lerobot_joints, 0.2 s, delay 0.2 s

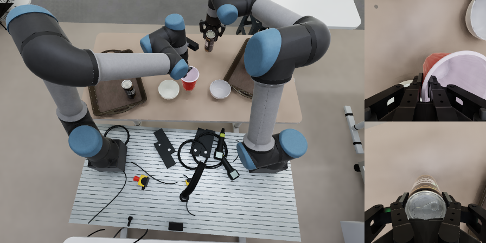R joints -166 -61 84 -112 -90 30, 615 -122 143, -1 0 -100, -28 -96 0, 50. L joints -234 -75 108 -125 -101 -8, 389 24 125, -14 -13 -98, -71 -68 19, 8. Camera -225 23 988, 38 0 -93, 1 -100 0
{"right_j1.pos": -166.2, "right_j2.pos": -60.8, "right_j3.pos": 83.8, "right_j4.pos": -112.5, "right_j5.pos": -89.9, "right_j6.pos": 30.0, "right_grip.pos": 59, "left_j1.pos": -234.3, "left_j2.pos": -74.8, "left_j3.pos": 108.4, "left_j4.pos": -124.8, "left_j5.pos": -100.8, "left_j6.pos": -8.1, "left_grip.pos": 9}

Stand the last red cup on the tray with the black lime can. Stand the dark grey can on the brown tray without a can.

{"right_j1.pos": -166.4, "right_j2.pos": -61.7, "right_j3.pos": 84.0, "right_j4.pos": -112.0, "right_j5.pos": -89.9, "right_j6.pos": 29.9, "right_grip.pos": 12, "left_j1.pos": -233.7, "left_j2.pos": -76.0, "left_j3.pos": 108.1, "left_j4.pos": -123.3, "left_j5.pos": -100.9, "left_j6.pos": -7.5, "left_grip.pos": 9}
